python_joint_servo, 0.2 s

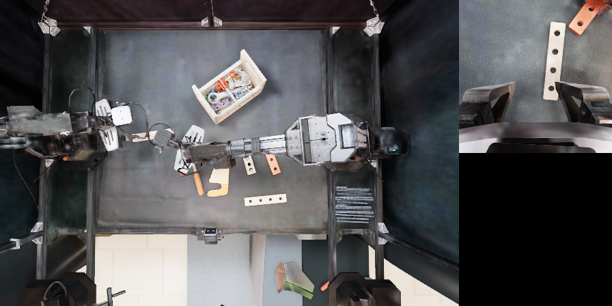R joints 6 35 -9 -13 45 37, -16 92 13, 14 33 -93, -92 40 1, 29. L joints 13 -35 70 3 32 -5, 52 268 53, 11 -39 -92, -97 -26 0, 58. Camera -65 -60 817, 4 0 -100, 0 -100 0
right.servo_j([0.096, 0.620, -0.164, -0.226, 0.787, 0.638])
right.gripper.move(0.029)
left.servo_j([0.223, -0.618, 1.216, 0.053, 0.555, -0.087])
left.gripper.move(0.058)

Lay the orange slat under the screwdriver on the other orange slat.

right.servo_j([0.070, 0.596, -0.138, -0.217, 0.793, 0.621])
right.gripper.move(0.014)
left.servo_j([0.230, -0.619, 1.199, 0.047, 0.557, -0.080])
